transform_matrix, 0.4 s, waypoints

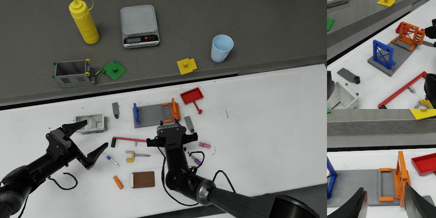R 386 -50 107, 88 0 -47, -1 -100 -2, 39. L 371 194 145, 56 -74 -36, -80 -60 0, 98. Camera 161 1 794, 38 -5 -92, -14 -99 0
right matrix: 0.470 -0.013 0.883 0.386 -0.020 -1.000 -0.004 -0.050 0.883 -0.016 -0.470 0.107; gripper: 0.039
left matrix: 0.217 -0.798 0.563 0.371 -0.285 -0.603 -0.745 0.194 0.933 0.001 -0.359 0.145; gripper: 0.098

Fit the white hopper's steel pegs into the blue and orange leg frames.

right matrix: 0.499 -0.008 0.867 0.380 -0.003 -1.000 -0.007 -0.073 0.867 0.001 -0.499 0.095; gripper: 0.042
left matrix: 0.217 -0.798 0.563 0.371 -0.286 -0.603 -0.745 0.194 0.933 0.001 -0.359 0.145; gripper: 0.099
